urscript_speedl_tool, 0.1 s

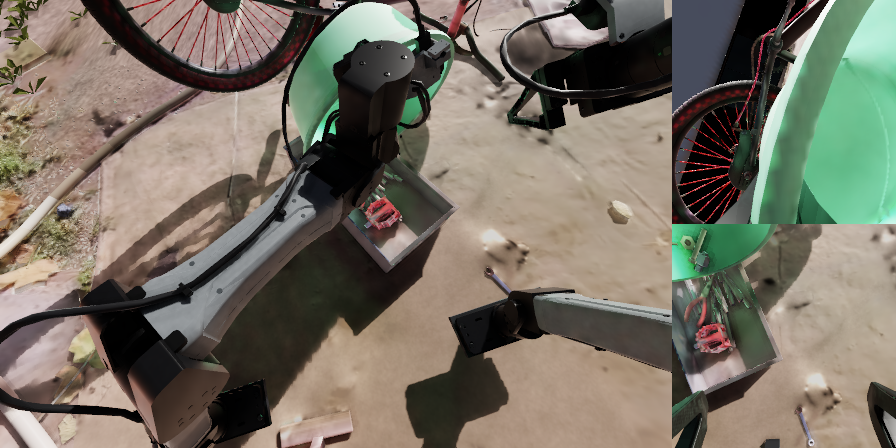R 273 266 278, -15 88 46, 95 0 30, 98. L 25 248 386, -3 1 100, 37 93 0, 14. Camera 687, -7 92 38, 100 7 0

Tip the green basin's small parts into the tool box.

speedl(in_tool([0.000, 0.000, 0.000, 0.00, 0.00, 0.00]), a=5) # right
rq_move(0) # right
speedl(in_tool([0.061, 0.031, -0.069, 0.38, 0.20, 0.37]), a=5) # left
rq_move(255) # left
